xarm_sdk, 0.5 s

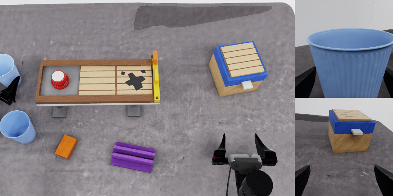R 237 -332 112, 97 -13 -21, -11 -99 10, 88. L 514 399 56, 84 -55 3, -55 -84 -3, 87. Camera -13 -14 928, 43 -6 -90, -6 -100 4
right.set_servo_cartesian([236.6, -331.7, 111.8, 153.6, -76.5, 19.7])
right.set_gripper_position(850)
left.set_servo_cartesian([514.3, 399.0, 56.0, -48.7, -87.8, -164.4])
left.set_gripper_position(844)

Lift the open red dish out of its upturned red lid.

left.set_servo_cartesian([481.4, 418.9, 75.3, -138.1, -87.9, -75.0])
left.set_gripper_position(850)
